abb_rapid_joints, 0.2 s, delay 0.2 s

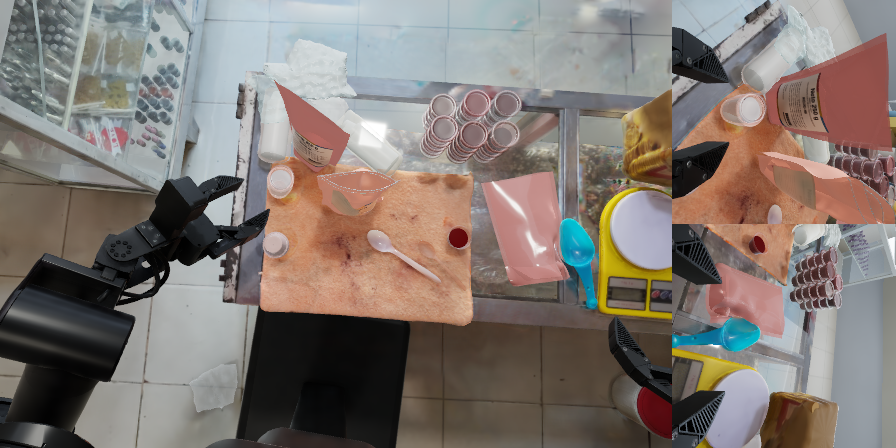R joints 55 -21 -58 -134 -31 31 50, 266 -442 137, 75 31 -59, 38 -93 -1, 103. L joints 26 30 6 -156 4 70 -35, 336 177 84, 56 -44 -70, -64 -76 -3, 63. Camera 228 15 773, 13 2 -99, 16 -99 0
T_ROB_R: MoveAbsJ [55.4,-20.9,-57.5,-134.5,-31.0,30.6,50.1], vmax, fine, tool0;
T_ROB_R: g_MoveTo 103.0;
T_ROB_L: MoveAbsJ [26.1,29.5,6.4,-155.7,3.9,69.6,-34.6], vmax, fine, tool0;
T_ROB_L: g_MoveTo 63.1;

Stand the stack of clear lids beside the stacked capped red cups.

T_ROB_L: MoveAbsJ [21.7,29.1,-0.2,-148.6,2.7,66.3,-31.2], vmax, fine, tool0;
T_ROB_L: g_MoveTo 61.6;
